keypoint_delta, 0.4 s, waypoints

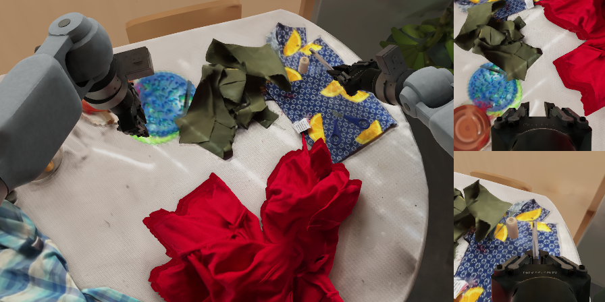R 238 1204 690, -46 68 57, 77 -1 63, 12. L -155 1051 477, 21 98 5, 21 0 -98, 27. Camera 1236, 0 93 38, 100 0 0

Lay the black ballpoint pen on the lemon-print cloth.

R500513499508501506490501491 L500500500500500496498499505
